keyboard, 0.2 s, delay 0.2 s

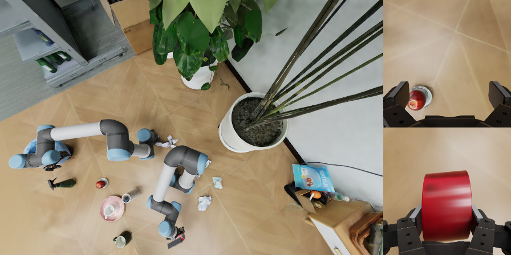R -94 1228 -527, 22 85 -48, -91 0 -42, 47. L -898 1072 1, 0 100 1, 59 -1 81, 85. Camera 1437, 0 97 22, 100 0 0

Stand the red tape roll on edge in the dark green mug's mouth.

R> a56 r1 s19 e9 x40
